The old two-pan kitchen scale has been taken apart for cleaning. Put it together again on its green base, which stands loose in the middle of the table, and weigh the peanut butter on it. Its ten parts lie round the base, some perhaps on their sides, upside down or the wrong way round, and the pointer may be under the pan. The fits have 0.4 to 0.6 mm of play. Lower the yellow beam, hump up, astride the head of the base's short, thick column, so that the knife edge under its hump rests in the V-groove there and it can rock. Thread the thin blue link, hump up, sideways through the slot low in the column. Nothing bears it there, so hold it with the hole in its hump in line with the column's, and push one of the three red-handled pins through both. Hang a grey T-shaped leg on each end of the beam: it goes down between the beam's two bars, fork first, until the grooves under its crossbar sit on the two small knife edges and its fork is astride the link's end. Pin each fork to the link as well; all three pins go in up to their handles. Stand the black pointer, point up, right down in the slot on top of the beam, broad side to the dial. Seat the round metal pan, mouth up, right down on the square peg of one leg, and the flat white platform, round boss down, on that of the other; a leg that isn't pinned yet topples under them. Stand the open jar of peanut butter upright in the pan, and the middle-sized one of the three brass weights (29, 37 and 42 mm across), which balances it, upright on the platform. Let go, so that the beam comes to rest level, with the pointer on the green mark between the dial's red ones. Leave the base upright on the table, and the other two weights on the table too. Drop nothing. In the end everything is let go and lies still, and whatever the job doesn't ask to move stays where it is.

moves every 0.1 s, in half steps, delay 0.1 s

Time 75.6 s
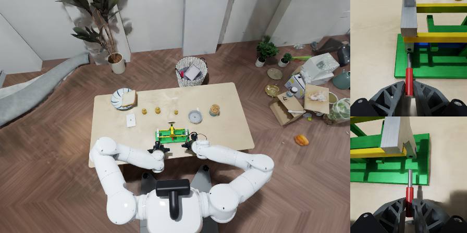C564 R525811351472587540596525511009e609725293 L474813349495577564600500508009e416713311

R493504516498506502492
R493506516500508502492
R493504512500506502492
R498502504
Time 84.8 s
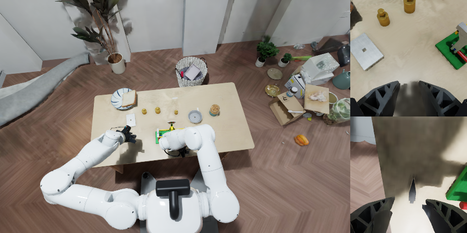C564 R527811342550586508482501598043e530688320 L432788360527585546586500450025e383694268

R498498502
hold
R496498504
R496500502
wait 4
R508514502500500500489
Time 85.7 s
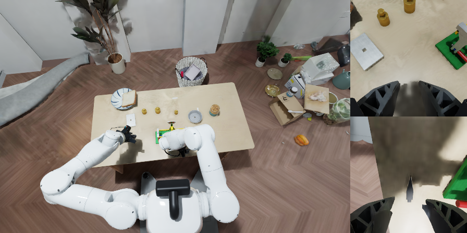C564 R527811343550586510482500598043e530688320 L432788360527585546586500450025e383694268

R514524505500500500489
R518528503498500500494
R514522503e486510497
R510512500e482500493
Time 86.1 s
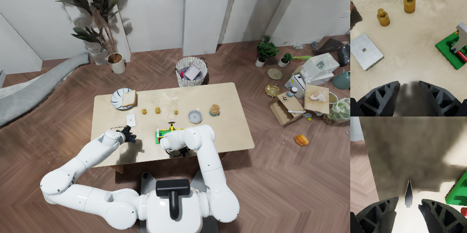C564 R529815343549587509482500598033e530690321 L432788360527585546586500450025e383694268

R508508504
R508510504
R510514502
R510514500
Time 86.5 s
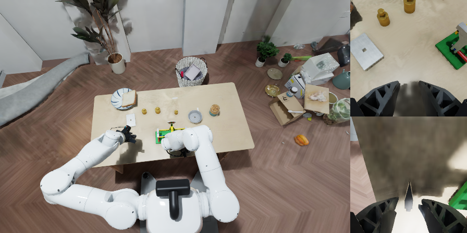C564 R530817344549586509482500598033e528691320 L432788360527585546586500450025e383694268

R510514502
R508510502
R506504502500500500467
R502502502500500500467e492498498
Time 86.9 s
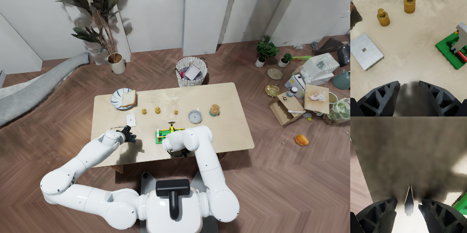C564 R532819344549586509482500598025e529693321 L432788360527585546586500450025e383694268

R502502500500500500482e492498496
R502502500500500500490
R502502500500500500490
R502502500500500500490
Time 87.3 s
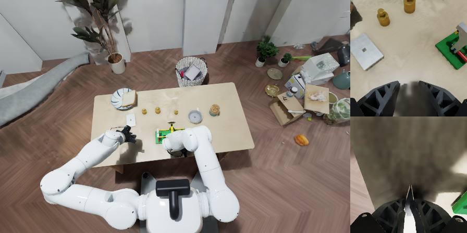C564 R532819344550586509482500598011e528692320 L432788360527585546586500450025e383694268

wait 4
R498470502504504504490
R494436504508508508490
R483426513513516515490
R477434517519520519490
R475448517521522521490e521442483
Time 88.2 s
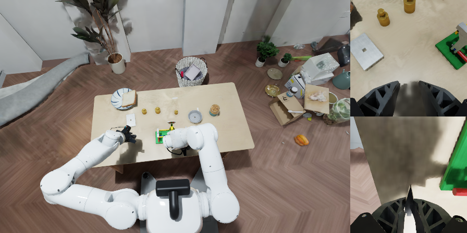C564 R529809346543589512490492599011e533683319 L432788360527585546586500450025e383694268

R475456513519524521490e507446478
R481458519521522519490
R479462517521522521490
R475466513521524521490
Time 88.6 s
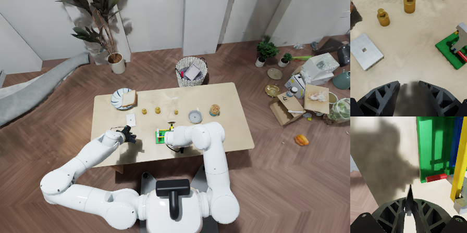C564 R524800349532593519510477597011e537673316 L432788360527585546586500450025e383694268

R475466515519524521490e507466480
R475468515519522521490e507468480
R481466519521522519490
R477468513519522519490
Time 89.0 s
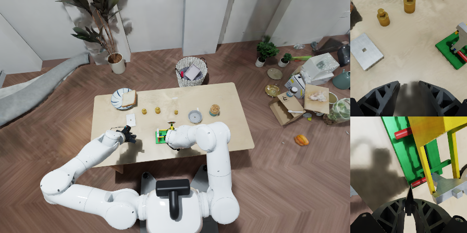C564 R519794352521593529531466589011e541667313 L432788360527585546586500450025e383694268

R475468513521522521490
R475470513521522521490
R479472513519522521490
R477472513519522521490
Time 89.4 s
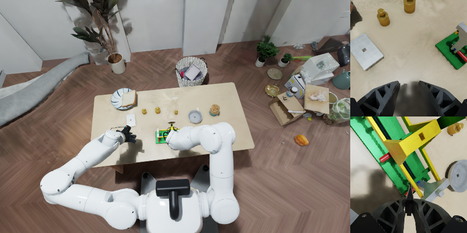C564 R514788356512591540551459576011e544663311 L432788360527585546586500450025e383694268

R477472511519524521490
R475474513519524521490
R475474513519522521490
R475476511519522519490
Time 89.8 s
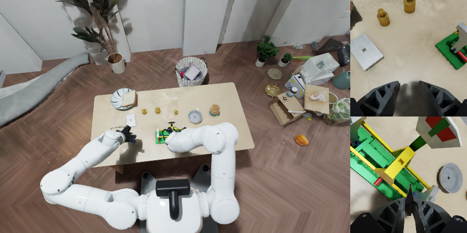C564 R509782359506585552570459559011e546662311 L432788360527585546586500450025e383694268

R477476511519522519490e512510509
R475478511519522521490e511514513
R476482507517522523490
R476484509519522521490
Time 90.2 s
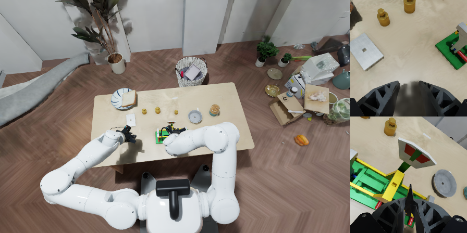C564 R504777363504577564584463540011e548664312 L432788360527585546586500450025e383694268

R478486509519522521490
R476494509517522519490e493532520
R478500509515520517490e491536522
R482506503509512512490
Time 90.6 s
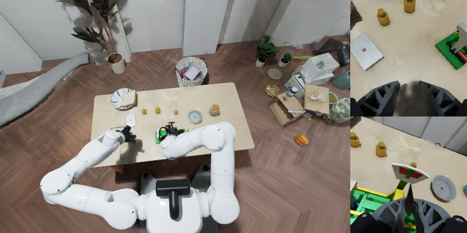C564 R500773366505567574594472520011e546668314 L432788360527585546586500450025e383694268

R490508504506506506490
R492510506504506506490
R494512508504506504490
R496512508504504504490
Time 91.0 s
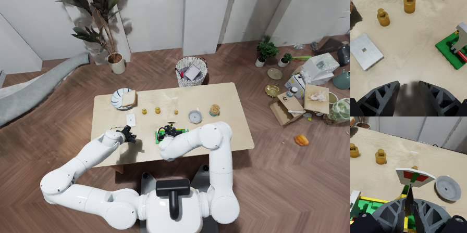C564 R497775367505564577597477513011e544672317 L432788360527585546586500450025e383694268

R496512508504504504490e496522510
R498510506e498520510
R498508502
hold
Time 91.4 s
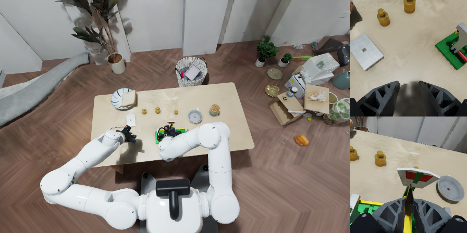C564 R496777368505563578597479510011e543675318 L432788360527585546586500450025e383694268

hold
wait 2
R500504500502504500504
R502510500500506498500
R500514498
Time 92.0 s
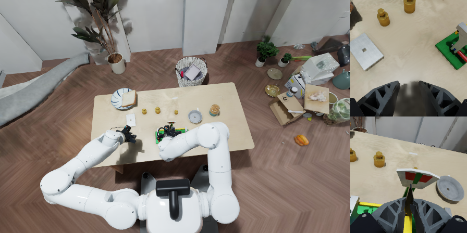C564 R497777368507562578597479508011e543676318 L432788360527585546586500450025e383694268

R500510500
R500508500
R498508502
R502508498506498508500
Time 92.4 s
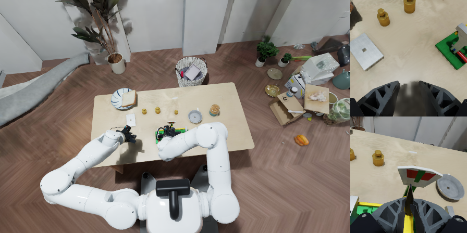C564 R496779369508562578597479507011e542677319 L432788360527585546586500450025e383694268

R504506496511498517500
R508508494511500521500
R510508494511500521500
R508510494511498519500
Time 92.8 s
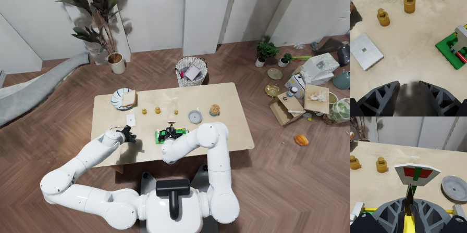C564 R497779368500556583599491506011e543679320 L432788360527585546586500450025e383694268

R508510496509500516500e523528513
R506510496504500508500e523528513
R504512496
R504510494
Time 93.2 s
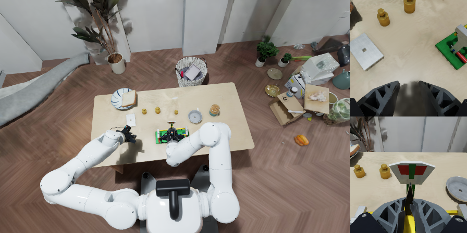C564 R497780368494551586600500507011e546682322 L432788360527585546586500450025e383694268

R502508496
R502508496
R502508496
R502508496
R502508494
R502508494
R502508496
R502506496
R502508494
R502508494
R502506496
R502506496
R502508496500500494508
R500508498502500490500
R498508498504498490500
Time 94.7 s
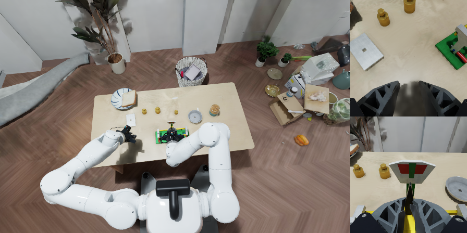C564 R497780368496550587600498506011e545683322 L432788360527585546586500450025e383694268

R498508500504498490500e488516503
R500508496502500492500e500516506
R500508494
R502506494
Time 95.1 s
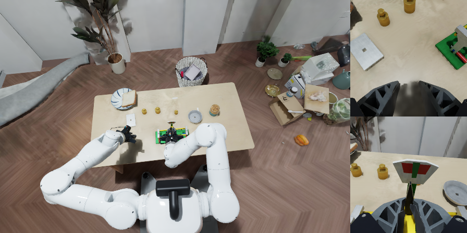C564 R497781368498547588600492506011e543685322 L432788360527585546586500450025e383694268

R502504496
R500504496
R500504496
R500504496
R500504496
R500504496
R500504496
R502504496
R502504496
R502504498
R502502498
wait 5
R500502500500500500519
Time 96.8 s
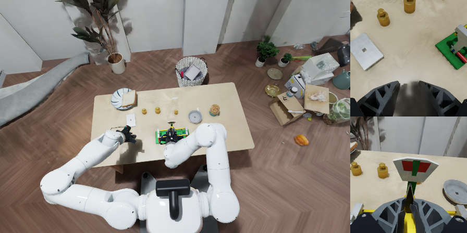C564 R497781368498548588599492507011e543685322 L432788360527585546586500450025e383694268

R500502500500500500519
R498496502500500500511
R498496504
R498494504
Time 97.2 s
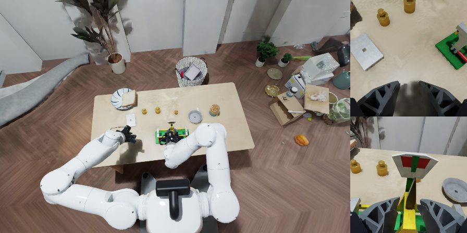C564 R497782367498549587599492507029e543685322 L432788360527585546586500450025e383694268

R498496504
R498498502
hold
hold
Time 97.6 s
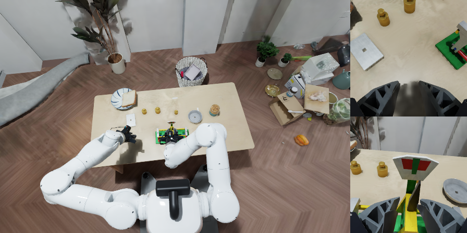C564 R497782368498548588599492507029e543685322 L432788360527585546586500450025e383694268

hold
hold
hold
hold
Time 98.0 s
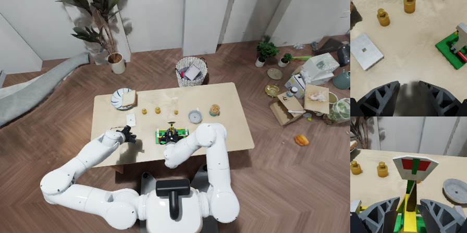C564 R497782368498548588599492507029e543685322 L432788360527585546586500450025e383694268

hold
hold
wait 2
R507478484498500502500 L491516524498488500540
R513458469496502506500 L480530549496474502540
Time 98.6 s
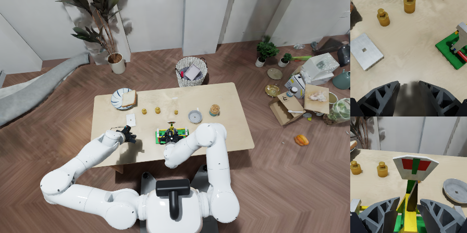C564 R497781367498549587599492507029e544685322 L432789361526585546587499451032e384694269

R511458470498502506500 L480528545496476504539
R529478471489504512514 L482528545496476502520
R550496466481508517514 L480532553494472502508
R549500472483510515508 L482528547496478502500
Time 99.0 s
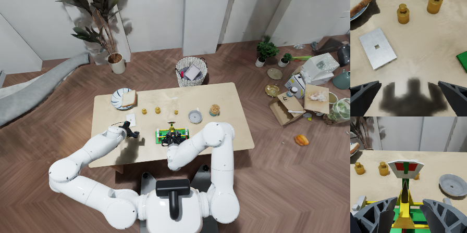C564 R502775361496554584600499505039e552680320 L428795370517587547595498470078e388694280

R547508490483510517500e606524493 L482528547498478502500e522522545
R550516504479510519500e629538486 L478534553496470502500e528528551
R548520506481510517500 L486528545496476502500
R546520510483510517500 L484528547496478502500
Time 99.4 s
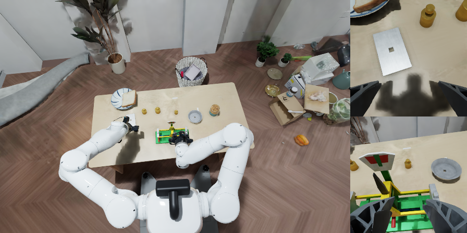C564 R511777359494563577599511498043e573683318 L424801380507588547599499488078e394697290

R551526516479510519500 L477532555496472502500
R547522518481510517500 L482528547496476502500
R549522522483512517500 L482528547496476502500
R551526524481512519500 L477532555496470502500
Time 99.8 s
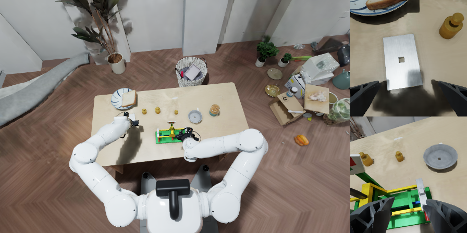C564 R519782362489572568597523491043e590688312 L420806390498590544600499507078e401701300

R547522524483510515500 L482528545496476502500
R547522526483510517500e554532460 L491514522498490500500
R553526530479512521500e552536458 L498504506e500514500
R547524526483512515500
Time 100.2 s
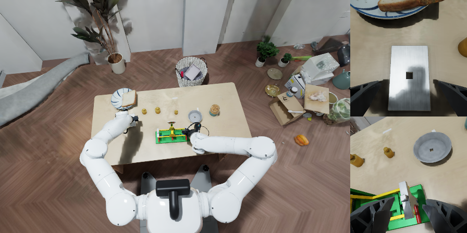C564 R528787367483580558592533481043e601693305 L417810397492590542598500519078e408706306

R545522530485510515500
R547528532481510521500
R549524532485512515500
R545524532485510513500
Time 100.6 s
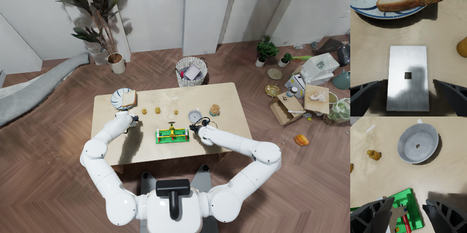C564 R537792373477584549586541470043e606697300 L417810397492590542598499519078e407707305

R542530538481510519500
R546528540483510515500e502532500
R542530544485508513500e496536510
R538534550485510515500
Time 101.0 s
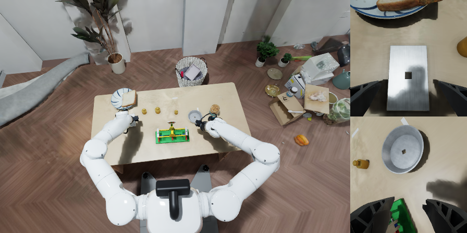C564 R545798380469586540579546461043e606702300 L417811397492591542598499519078e407707305

R538536552485510513500
R523522533492506508500
R515518529496504506500e487534511
R509518528494502506500e485542511
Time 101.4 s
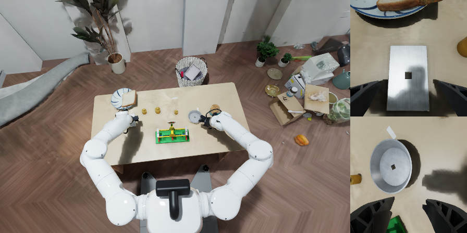C564 R551803388464587534573549453043e602707305 L417811397492591542598499519078e407707305

R513520529494504506500
R507516522496502504500
R507512518498502504500
R503508516498502504500e492528504
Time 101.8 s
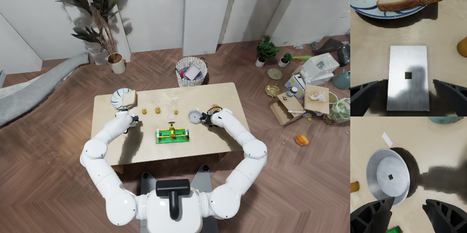C564 R553806393462587532571549450043e599713307 L417811397492591542598499519078e407707305

R505508514e494532502
R501508512498502504500
R502508510496502504500
R503506512
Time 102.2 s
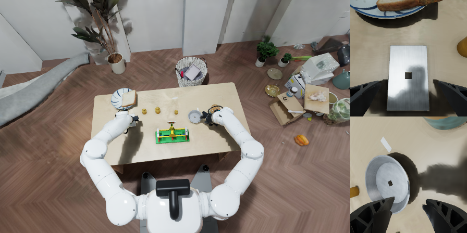C564 R554808396461587531570550449043e597717308 L417811397492591542598499519078e407707305

R502504508e494522500
Re500518494
hold
hold
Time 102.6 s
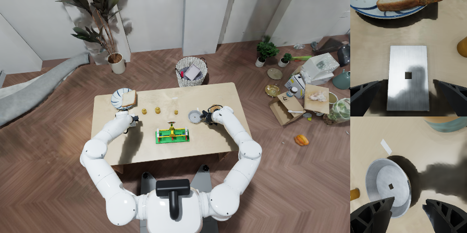C564 R554808398460587530569550448043e596720309 L417811397492591542598499519078e407707305

hold
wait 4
R494512506500500500482 L498514506
R490522510500500500482 L496526510
R486526507500500500490 L498528510
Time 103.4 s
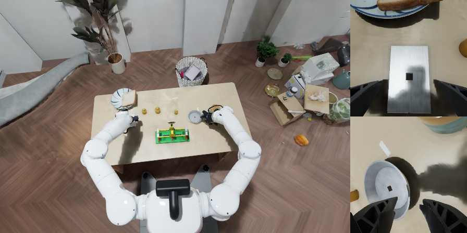C564 R554810398460587530569550448031e595721309 L417812398492591542598499520078e408708306

R490522506e486528503 L498522510
R494514502e492526498 L500512506
R490510502 L502508506
R492512504 L502510508
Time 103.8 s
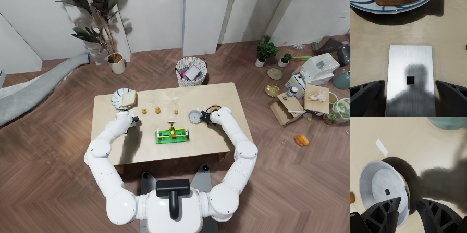C564 R553813399461587531569550448026e592725310 L416816399492591542598500520078e410712307

R490512504 L502514508
R490512504 L502514506
R492514506 L502514506
R494510504e490518500 L502508506
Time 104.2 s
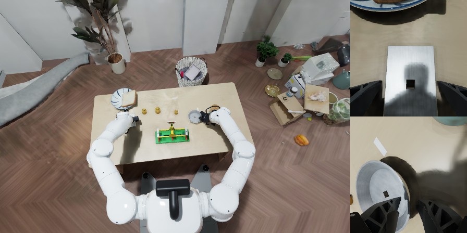C564 R551815400460587531569550448026e590726311 L416819400492591542598500520078e412714308

R496504500500500500474e496516496 L502502504500500500460
R494500500500500502474 L504500502500502500460
R498500500500500502488 L504500502500502500460
L504500502500500500460
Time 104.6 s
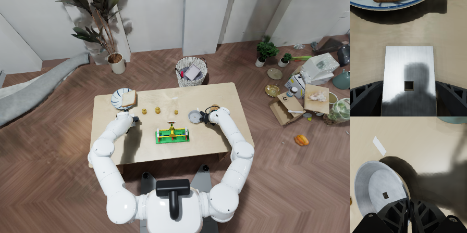C564 R551816401460587530569550448003e589728311 L416819400492591541598500519068e413715309

L504500502500500500460
hold
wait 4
R496466494 L506466496
R494432490500498500498 L514434491
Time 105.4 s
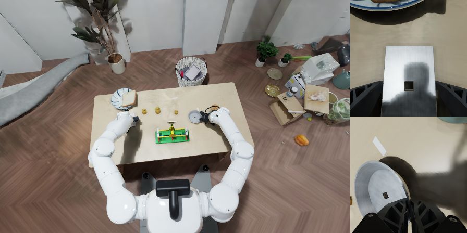C564 R551816400460587530569550447003e591728310 L416819400492591541598500519068e413713309

R483404475502494500498 L537418482502502500490
R474400455502492500498 L564420467502504500490
R470418449502490500498e550484458 L572438463502506498490
R474434453502490500498e538498462 L562454469502506498490e475482479
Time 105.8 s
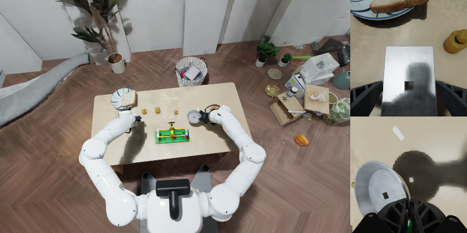C564 R547800392460587528571549450003e600721305 L425805395492591541598501518068e407704305

R474446453502492502498 L554462468e481492483
R485466469 L537474482
R485468467502494500498 L539476482502504498490
R480458457500492500498 L543472474
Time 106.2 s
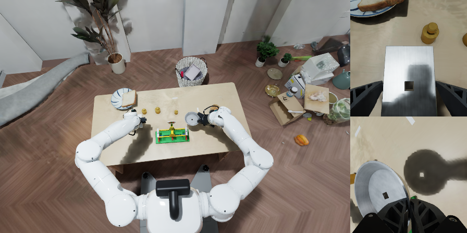C564 R543791384458587526573549453003e606720299 L434799389493591542599500516068e404701302

R474448451502490502498 L558466469500504498490
R483464471e513502481 L537476482
R483472467502494500498e511508480 L535476482502502500490
R476474451500494500498 L545472472502502502490
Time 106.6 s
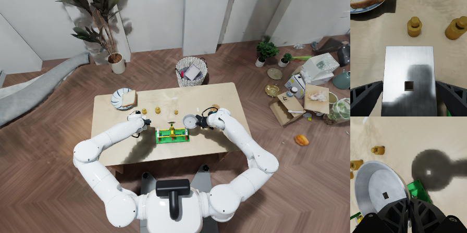C564 R539784376456587524575550457003e609719295 L443794383494591541599500514068e403699301

R471468441500490500498 L562468467
R484478463500494500498 L539478482e498502498
R493502484502498500498 L539480482502504498490e498504498
R497522488 L547478470500504498490
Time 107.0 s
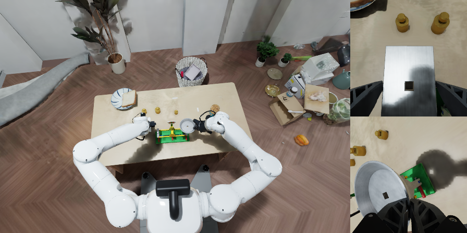C564 R534780367455587522577550461003e612718291 L452790378494591542599501512068e404697302

R493534482500496498498 L562472463
R497522488e498518496 L539478482
R498506496e498516496 L537488482502504500490
L539492478
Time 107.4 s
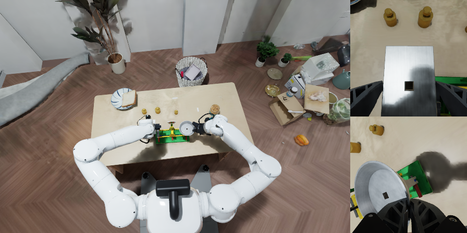C564 R533785365455587522578550462003e612720290 L461786372496591542599500510068e405696303

L547492474502506500490
L535494480e508510508
L527496485e506510506
L520504491
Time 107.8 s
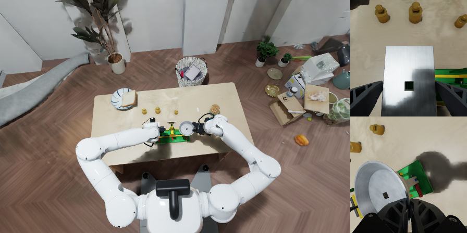C564 R533785365455587522578550462003e612721290 L469786367496590543600500508068e407697305

L512510495
L506514496
L504514496
Re498512496 L504512496
